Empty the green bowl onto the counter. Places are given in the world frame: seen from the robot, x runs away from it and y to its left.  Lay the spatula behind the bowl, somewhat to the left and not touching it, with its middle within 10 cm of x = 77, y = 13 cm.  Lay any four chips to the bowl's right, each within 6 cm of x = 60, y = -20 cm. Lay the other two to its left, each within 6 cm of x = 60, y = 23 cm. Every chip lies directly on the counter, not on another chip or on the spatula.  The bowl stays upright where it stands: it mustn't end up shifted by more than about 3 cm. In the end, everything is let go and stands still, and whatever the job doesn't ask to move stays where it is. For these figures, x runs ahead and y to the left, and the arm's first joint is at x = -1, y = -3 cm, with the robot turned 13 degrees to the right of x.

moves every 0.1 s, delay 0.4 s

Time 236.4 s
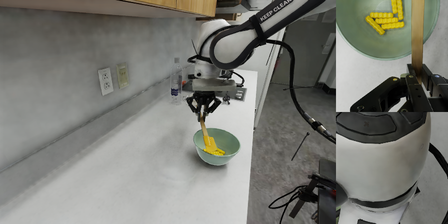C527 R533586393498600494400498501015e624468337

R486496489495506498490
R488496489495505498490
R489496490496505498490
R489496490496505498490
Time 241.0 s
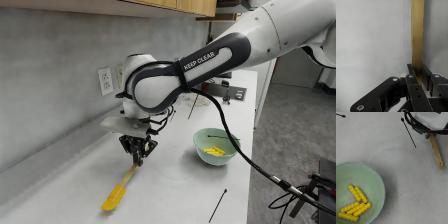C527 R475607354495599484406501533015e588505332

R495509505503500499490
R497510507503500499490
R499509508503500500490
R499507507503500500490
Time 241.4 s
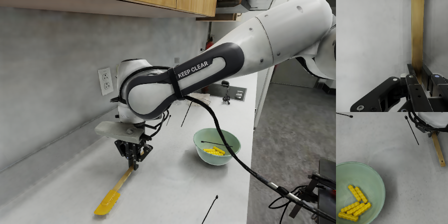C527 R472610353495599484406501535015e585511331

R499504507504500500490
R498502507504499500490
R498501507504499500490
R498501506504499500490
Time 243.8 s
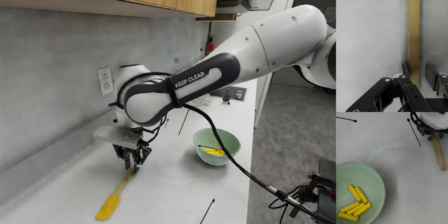C527 R470614355495599487406500535031e584514330

R501497499
R501497499
R501498499
R501498499
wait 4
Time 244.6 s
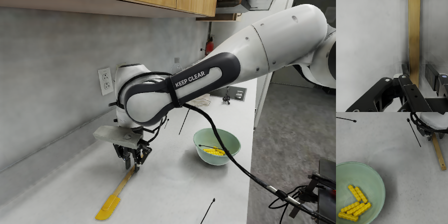C527 R470613355495599487406500535031e584514330

hold
R507489500498499500489
R514478500496497501489
R527475502493494503492
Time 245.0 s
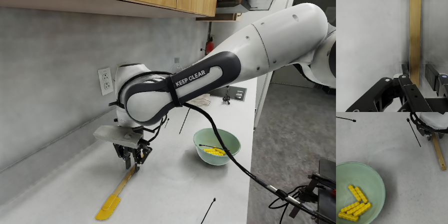C527 R471613355495599487406500534031e584513330

R539475502490492504500
R548479502489491505500
R542486501491493504500
R543487499492493504500
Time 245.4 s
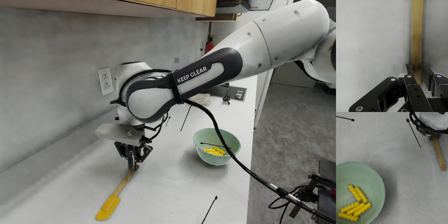C527 R472611355495599485405500532019e586510332

R543485497492493504500
R545482496491492504500
R535484498493494504500
R535482500492493505500
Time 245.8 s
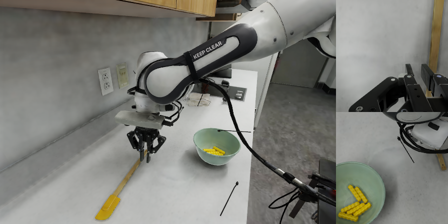C527 R483605357492597475403498524019e595498338

R536480500489491506500
R534481500489491506500
R538478502488490506500
R540476502488490506500
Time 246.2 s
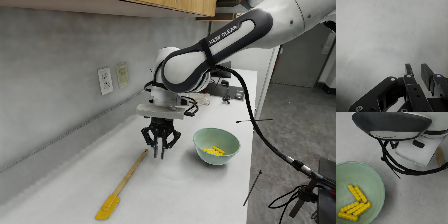C527 R495601357492594466401497516019e603489342

R541473502487489506500
R542472502486488506500
R542472502486488507500
R538474502486489507500
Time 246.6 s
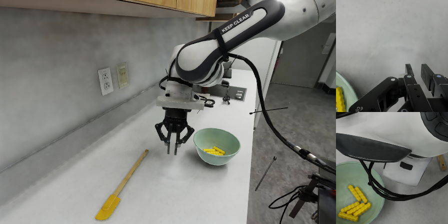C527 R506596357490589456401492506019e612484345

R539478503485488508500
R540480503483486508500
R526485503487490507500
R523498504492494505500
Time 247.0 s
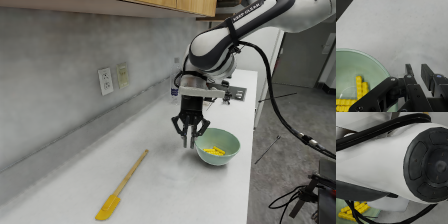C527 R520590358492582443401487495019e620480348

R522510504496498503500
R526518502497499502500
R522524504
R515527507
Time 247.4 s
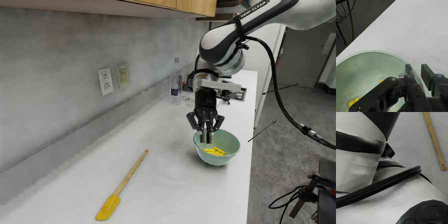C527 R533586359496573432403480485019e627479351

R508526509
R502523508
R498521509
R494514509
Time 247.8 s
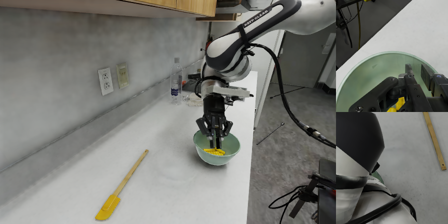C527 R543592358497570429404479483019e629479353

R492513510
R490512510
R489513510
R489515510
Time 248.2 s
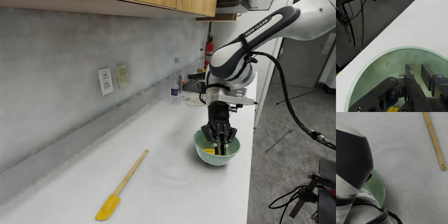C527 R547598358497570429404478483019e630479354

R489516510
R489516511
R489514511
R489511511
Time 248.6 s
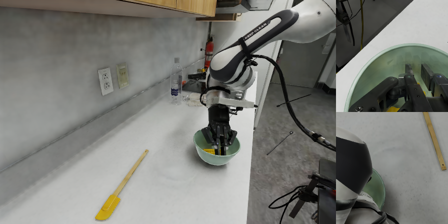C527 R547601357496570428404478484019e630480355

R489508511
R489506512
R489506512
R490505511
